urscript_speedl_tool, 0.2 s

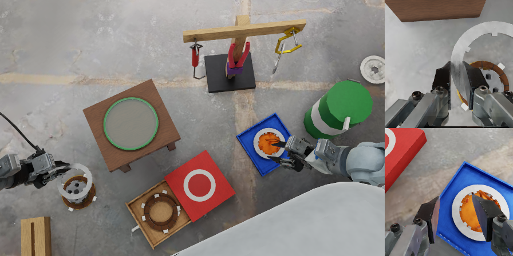R 239 1093 201, -59 77 25, 40 0 92, 39. L -362 1071 150, 50 84 22, 40 1 -92, 13. Camera 1200, 0 97 24, 100 0 0

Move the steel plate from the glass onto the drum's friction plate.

speedl(in_tool([0.000, 0.000, 0.000, 0.00, 0.00, 0.00]), a=5) # right
rq_move(154) # right
speedl(in_tool([-0.054, 0.013, 0.039, -0.02, -0.03, 0.13]), a=5) # left
rq_move(255) # left
